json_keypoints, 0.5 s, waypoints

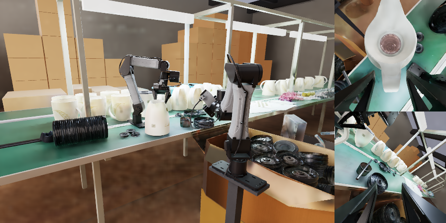R 220 -42 191, 43 90 -1, 65 -30 70, 52. L 68 214 181, -40 -32 -86, -65 76 1, 66. Camera -612 -791 418, 57 78 -24, 81 -59 0
{"right": {"points": [168.5, -150.3, 192.7, 196.4, -31.0, 166.0, 243.1, -52.5, 216.7]}, "left": {"points": [116.0, 252.8, 284.3, 40.4, 246.7, 182.0, 95.6, 181.4, 180.8]}}

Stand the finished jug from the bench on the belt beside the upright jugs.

{"right": {"points": [168.8, -150.1, 193.1, 197.1, -31.1, 165.6, 243.6, -52.3, 217.0]}, "left": {"points": [114.4, 253.3, 283.0, 56.0, 227.3, 180.1, 77.1, 202.3, 179.6]}}
